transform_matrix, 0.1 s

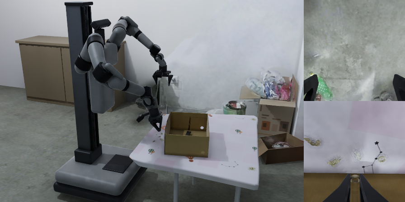R 386 -81 51, 27 5 -96, -20 98 -1, 11. L 247 410 172, 0 0 -100, -100 -2 0, 89. Camera 917 -1654 830, -32 88 -34, 94 34 0
right matrix: -0.943 -0.198 0.269 0.386 -0.192 0.980 0.048 -0.081 -0.273 -0.006 -0.962 0.051; gripper: 0.011
left matrix: 0.024 -1.000 0.003 0.247 -1.000 -0.024 0.002 0.410 -0.002 -0.003 -1.000 0.172; gripper: 0.089

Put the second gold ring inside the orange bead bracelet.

right matrix: -0.949 -0.113 0.294 0.373 -0.105 0.994 0.043 -0.049 -0.297 0.010 -0.955 0.053; gripper: 0.000
left matrix: 0.025 -1.000 0.003 0.246 -1.000 -0.025 0.001 0.410 -0.001 -0.003 -1.000 0.172
